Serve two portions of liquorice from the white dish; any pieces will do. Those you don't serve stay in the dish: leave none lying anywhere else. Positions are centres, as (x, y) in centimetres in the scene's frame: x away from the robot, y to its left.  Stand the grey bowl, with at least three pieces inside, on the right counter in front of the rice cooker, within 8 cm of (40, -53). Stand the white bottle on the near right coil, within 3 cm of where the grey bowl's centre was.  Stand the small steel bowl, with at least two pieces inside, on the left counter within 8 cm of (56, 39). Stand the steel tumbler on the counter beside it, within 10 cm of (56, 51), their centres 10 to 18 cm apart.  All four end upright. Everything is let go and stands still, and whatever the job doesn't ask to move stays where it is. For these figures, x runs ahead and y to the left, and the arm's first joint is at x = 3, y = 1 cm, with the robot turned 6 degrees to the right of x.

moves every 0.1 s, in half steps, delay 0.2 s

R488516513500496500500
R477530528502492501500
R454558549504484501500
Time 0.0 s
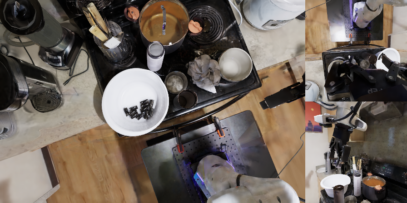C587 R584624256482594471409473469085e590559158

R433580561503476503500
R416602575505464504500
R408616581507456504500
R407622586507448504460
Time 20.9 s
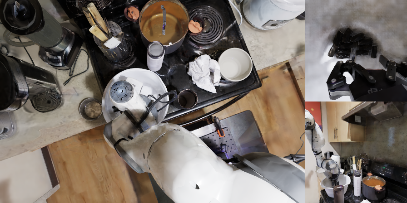C587 R476718255494599490408491462073e538567209

R499518504
R499516504
R499514504
R499512504
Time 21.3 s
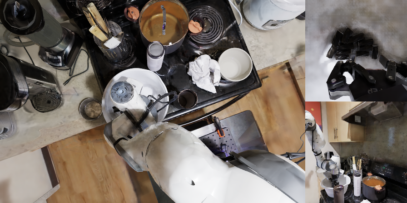C587 R476719255494599490408491462073e537568209

R501510504
R499504502
hold
hold
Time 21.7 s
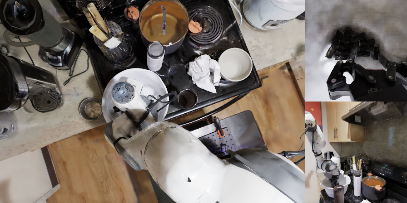C587 R476721255494599490409491461073e536568210

hold
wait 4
R499498491499500498490
R498500485499500498490
R498500485499500498492
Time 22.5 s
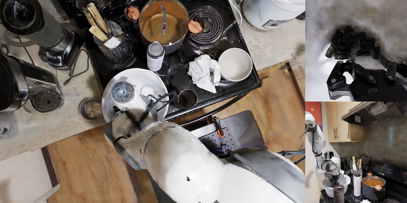C587 R476720255494599491409491461071e536568210

R500500487
R503500490
R504500493
R504500493
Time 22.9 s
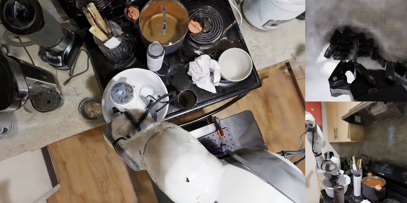C587 R475720255494599490409490460063e536568210

R504500493
R502500492501502498460
R502500494501502498460
R504500495501502498460
R507500496501502498460
R513490498501500498460
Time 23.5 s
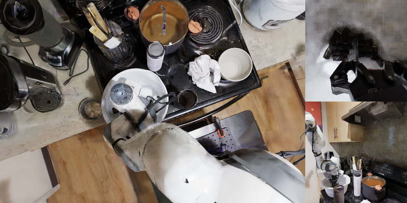C587 R474720254494599490409491461053e536568209

R516480496500500500460
R517458499
R518438501
R517420505
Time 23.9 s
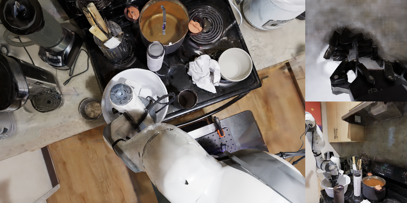C587 R475720254494599490408491461053e537567208

R514410509
R513430506
R514454502
R515478498
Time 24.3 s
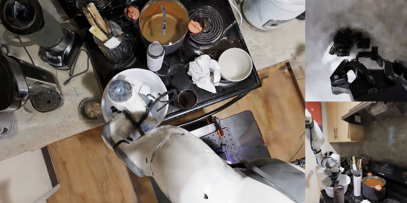C587 R475710255494599490408490462053e541564206

R515492498
R513496500
R512494502
R508492502
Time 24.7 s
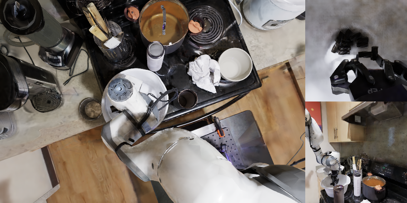C587 R476708255494599490408490462053e544563205

R506492502
R502494501
R502496499
hold
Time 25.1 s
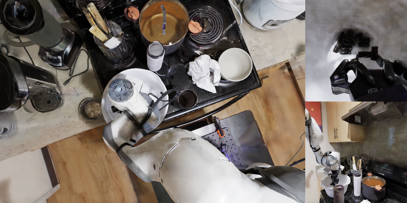C587 R477707255494599490408491461053e545562204

hold
hold
hold
hold
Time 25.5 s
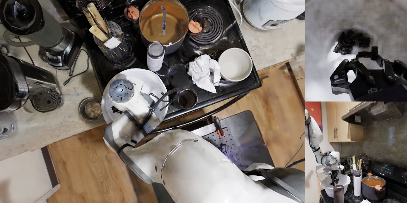C587 R477707255494599491408491461053e546561203

R501482502
R504460501501500498490
R495424503501500496490
R484394504502498494490
R454376500504498495490
R429372499506498495490
R395394493506500494490
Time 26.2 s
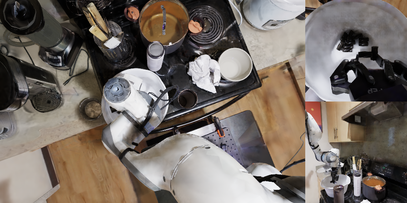C587 R476695255497600492408494460053e550559200

R370418487507498490490
R347454487506498487490
R332484488506498487490
R323530496507498485490
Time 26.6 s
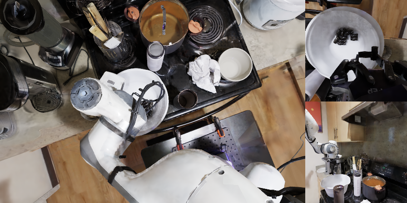C587 R459677252500600497409499459053e548560198

R321566504507498485490
R333606505505498485490
R346630505505498485490
R374652507504498487490
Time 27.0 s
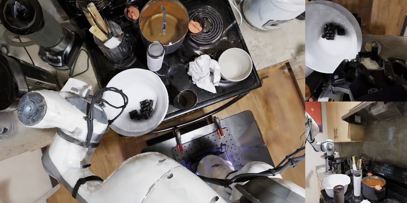C587 R440681250504600501409505459053e535566200

R399664509504498487490
R430660510503498490490
R450650512504498493490
R465620512
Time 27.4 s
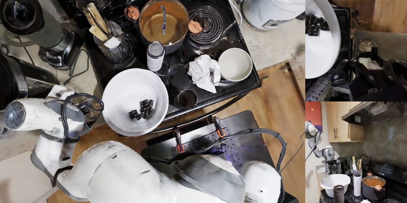C587 R428702250512599504410513459053e519580205

R476592509
R479556508
R477530506
R476516503
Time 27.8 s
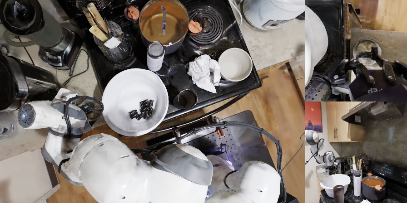C587 R427717251515599505410516459053e512589207

R476512503
R479514502
R480516502
R483516501
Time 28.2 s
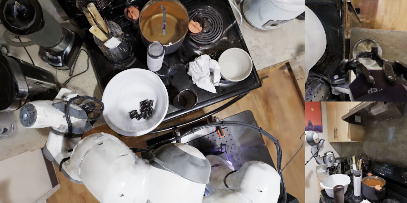C587 R426717251514599506410515459053e511590207

R487514500
R492510500
R496504501
hold
